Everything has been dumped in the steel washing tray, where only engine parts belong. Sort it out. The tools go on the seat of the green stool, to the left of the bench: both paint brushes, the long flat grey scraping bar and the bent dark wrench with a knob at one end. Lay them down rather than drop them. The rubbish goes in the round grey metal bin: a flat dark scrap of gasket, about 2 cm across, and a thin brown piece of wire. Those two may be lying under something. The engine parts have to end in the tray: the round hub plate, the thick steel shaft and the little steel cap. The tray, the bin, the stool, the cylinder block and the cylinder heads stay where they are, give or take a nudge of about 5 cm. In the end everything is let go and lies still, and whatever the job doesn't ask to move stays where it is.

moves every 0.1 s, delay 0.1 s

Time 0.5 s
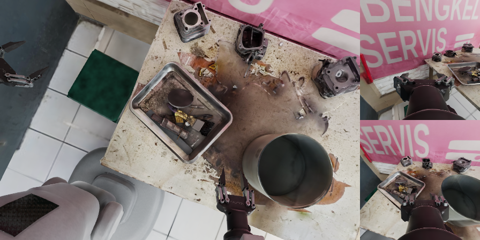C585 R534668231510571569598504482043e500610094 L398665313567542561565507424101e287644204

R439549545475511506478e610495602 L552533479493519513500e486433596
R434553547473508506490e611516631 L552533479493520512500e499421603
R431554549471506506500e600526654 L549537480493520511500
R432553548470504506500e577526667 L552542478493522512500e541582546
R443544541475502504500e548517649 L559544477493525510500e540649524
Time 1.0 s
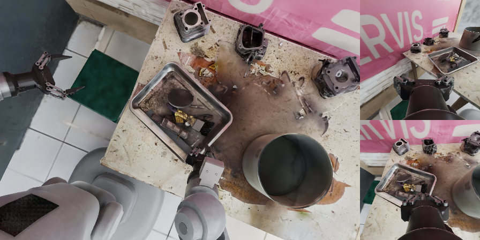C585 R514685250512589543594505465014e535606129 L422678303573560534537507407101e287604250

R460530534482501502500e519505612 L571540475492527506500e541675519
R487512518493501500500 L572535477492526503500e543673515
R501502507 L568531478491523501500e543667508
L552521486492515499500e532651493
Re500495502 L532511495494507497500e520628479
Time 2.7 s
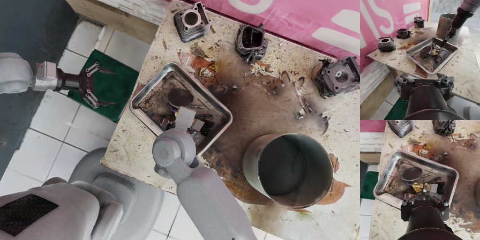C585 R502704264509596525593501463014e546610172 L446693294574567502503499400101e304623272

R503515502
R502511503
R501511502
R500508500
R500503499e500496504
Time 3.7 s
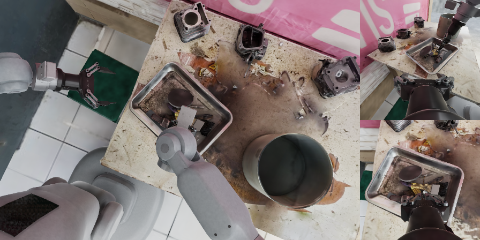C585 R503711265509597524593500463014e546609176 L446693294574567501503499400101e304623272

R499501500499500500486
R501500500500500500493
R501500500500500500495
R501500500500500500495
R500500500500500500495
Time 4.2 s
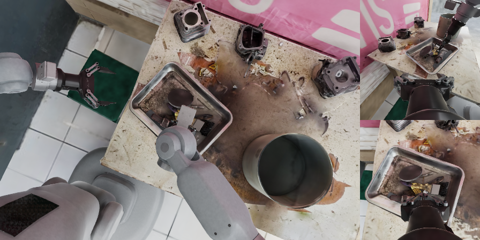C585 R503711265509597524593500463005e546609177 L446693294574567501503499400101e304623272

R500491500
R500483500
R500475501
R500473502
R500473502
R501474502
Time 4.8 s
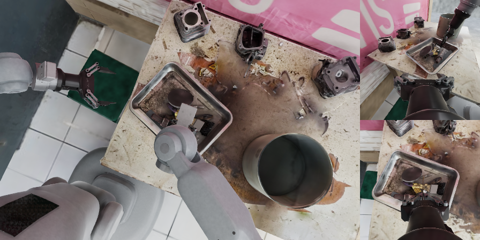C585 R502701265509597523593500463005e546606175 L446693294574567501503499400101e304623272

R501484502
R500493502e500493500
Re500495501
hold
hold
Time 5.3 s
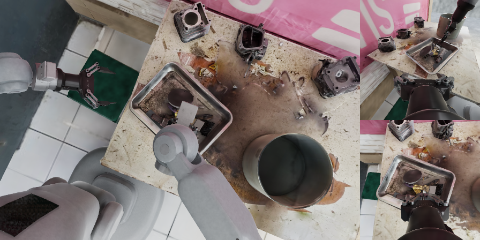C585 R503697265510597524593500463005e546603173 L446693294574567501503499400101e304623272

hold
R510491495500497500495
R522481491499493500495
R537468488500491500495
R544462487500489500495
R554456483500488499495e447349485
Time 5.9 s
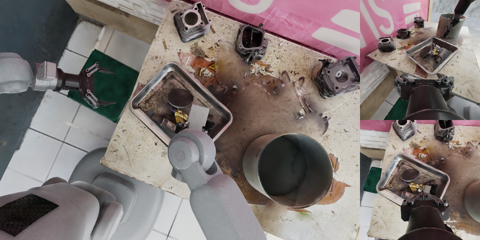C585 R509690262505597524596502474005e544595165 L446693294574567501503499400101e304623272

R569448474499486498496e423337491
R592438463499486497495e412351482
R607430455499487496496e417384471
R611431450499487496496e437425463
R608435448499486497496e455455465
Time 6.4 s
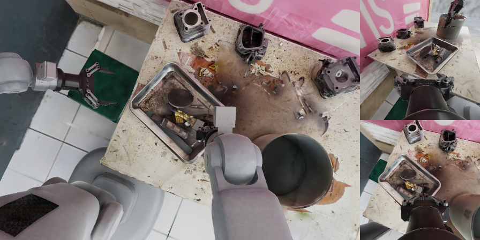C585 R524677259498597525600502498005e528555165 L446693294574567501503499400101e304623272

R601449449499485498496e473476476
R592463454499485498496e488489491
R583480461499487498496
R572491471500488499496
R563507476501487500496
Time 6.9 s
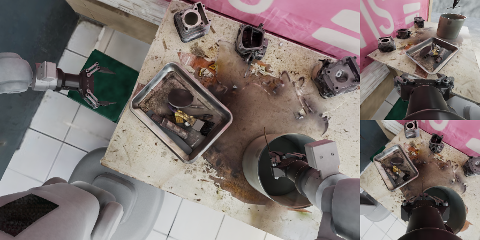C585 R563660240493597524597501526005e520547159 L446693294574567501503499400101e304623272

R562517476501487499496
R545538481500493500496
R530553489
R512563495e524537502
R504565497e522537500
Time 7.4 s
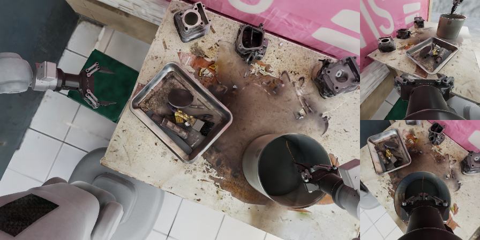C585 R585677232490597523592500540005e532561163 L446693294574567501503499400101e304623272

R499562500
R499560499
R500548498
R500538497
R502525499
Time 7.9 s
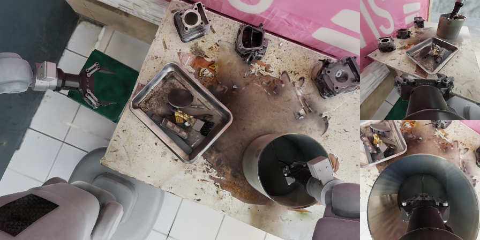C585 R585706231490597523592500540005e540576166 L446693294574567501503499400101e304623272

R501520499e505514501
R501511500e503509498
R501504499
R502500499
R502500499
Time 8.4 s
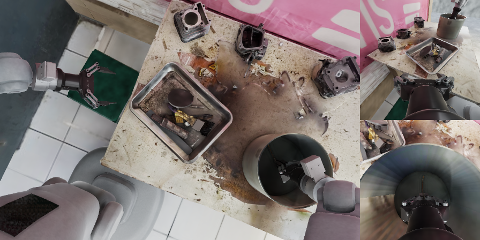C585 R585711231489597523592501540005e542581167 L446693294574567501503499400101e304623272

R502500499
R502500499
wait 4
R500500500500500500514 L500500500500500500460
R500500500500500500514 L500499500500500500460
R500500500500500500512 L500499500500500500460
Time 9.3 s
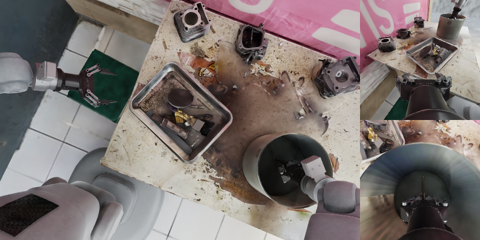C585 R585711231490597523592500539010e542581167 L446693294574567502503499400083e304623272

L500500500500500500460
L500500500500500500467
L500499500500500500479
L500499500500500500492
hold
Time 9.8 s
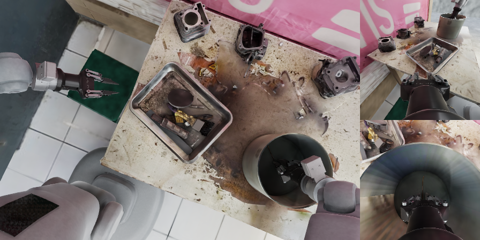C585 R585711231490597523592500539018e542580167 L446693294574567502503499400029e305624272

hold
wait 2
R500485500 L515501493505504503500
R500469500 L530503486510507505500
R500452502 L550502473514512506500
R499442502 L556505469516514508500e567490546
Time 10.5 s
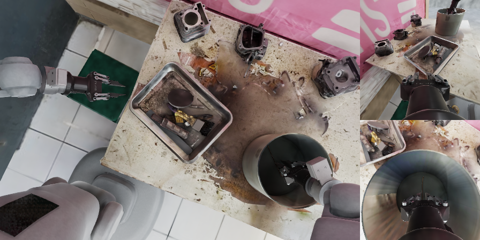C585 R585703230489597523592501539018e540577164 L453694291570571504497509400028e313624278

R500436503e487475480 L563503466517517509500e582479548
R499436502501499500500e486477481 L559507469517517511500
R492438504508493504500 L558508471516516510500
R485439504513488508500 L557507473516516510500e605442516
R470458504515488509500 L545507479513513509500e588449503
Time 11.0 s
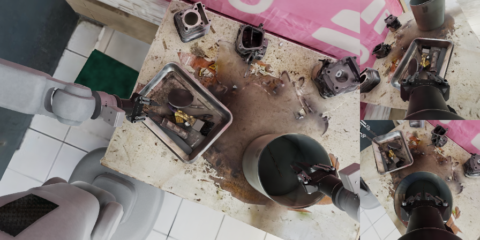C585 R581670232481593530588503548018e534567153 L486696273558581508463535414028e356611296

R455474507516488508500 L536505486511510507500
R450490506512490507500 L517505496506505504500
R458495505509492505500 L506502499
R477498503505496503500 L500502503e507483497
R491500500 Le507484497
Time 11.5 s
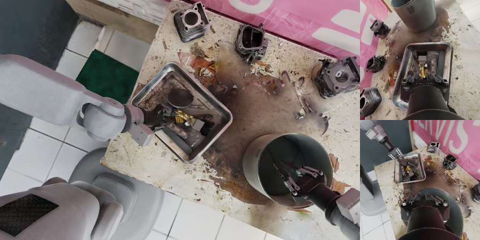C585 R565663234468584543580500560018e531568141 L495697269554584510453540421028e378600296

hold
hold
hold
hold
hold
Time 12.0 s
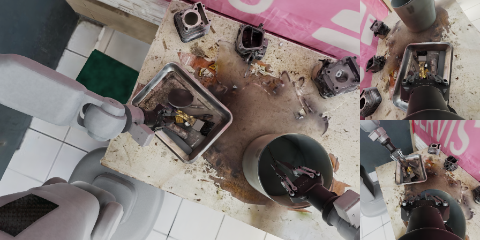C585 R563663234467584544580500560018e531569140 L495698270554584510453540421028e380597296

hold
hold
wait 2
L507511501500499500500
L514522501500497500500
L515528501e528505494
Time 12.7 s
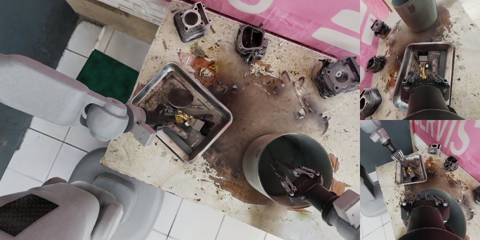C585 R563663234467584544580500560018e531569140 L497700270554583511454541421028e382597295

L515527503e528499493
L512519507
L508515504
L507511502
L505510500e510500497
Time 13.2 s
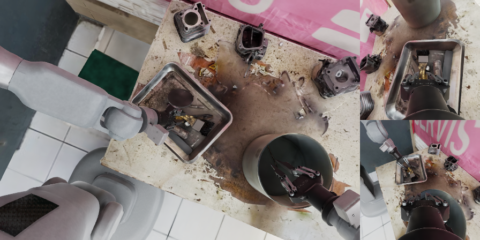C585 R563663234467584544580500560018e531569140 L504710271554583512455540420028e392600293

L503506500e507497497
L500502502
hold
hold
hold
L500500501500500500471
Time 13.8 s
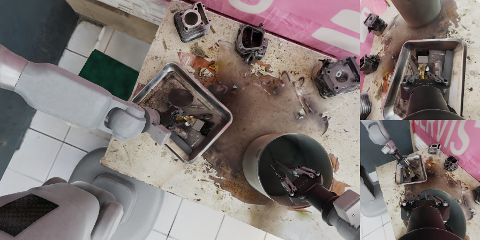C585 R563663234467584544580500560018e531569140 L505712271554583512455540420028e394600292

L500500501500500500471
L500500501500500500479
L500500501500500500479
L500500500500500500479
L498490497
L496481494
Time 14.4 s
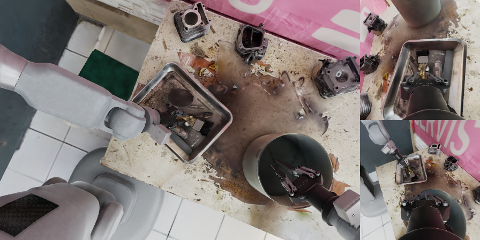C585 R563663234467584544580500560018e531569140 L504711271553584512455540420021e393598292

L496472495
L494471497
L491470501e489468497
L488470501e488464495
L491482501
